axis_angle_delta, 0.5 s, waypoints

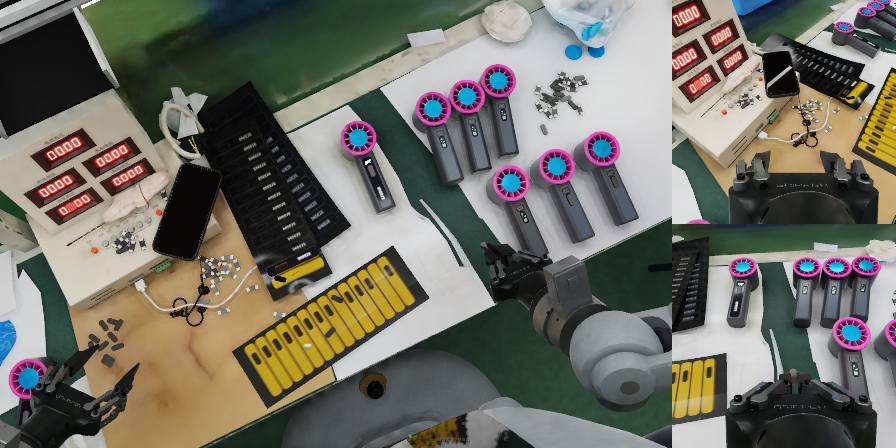R 268 -209 83, 64 3 -77, 3 -100 -1, 7. L 307 342 145, 48 -47 -74, -71 -71 0, 61. Camera 173 73 1010, 22 -9 -97, -37 -93 0

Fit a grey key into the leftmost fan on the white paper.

right position: 0.9 -6.2 -1.4; rotation: -0.26 -0.02 -0.97 2.1; gripper: 0.4
left position: 0.1 0.0 0.0; rotation: 0.33 0.10 0.94 0.5; gripper: 6.1
